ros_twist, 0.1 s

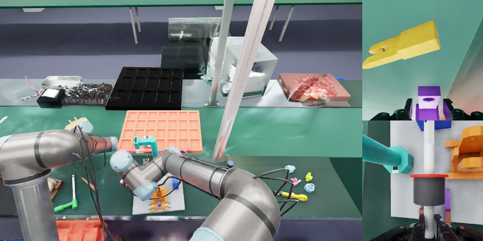R 360 252 77, 22 3 -97, -96 -14 -23, 16. L 563 772 22, -1 77 -64, -100 -1 0, 50. Camera -59 10 974, 68 4 -73, 5 -100 0

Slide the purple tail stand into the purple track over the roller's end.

right_twist: {linear: {x: 0.000, y: 0.000, z: 0.000}, angular: {x: 0.00, y: 0.00, z: 0.00}}
right_gripper: {position: 0.000}
left_twist: {linear: {x: 0.000, y: 0.008, z: -0.007}, angular: {x: 0.00, y: 0.00, z: 0.00}}
left_gripper: {position: 0.050}
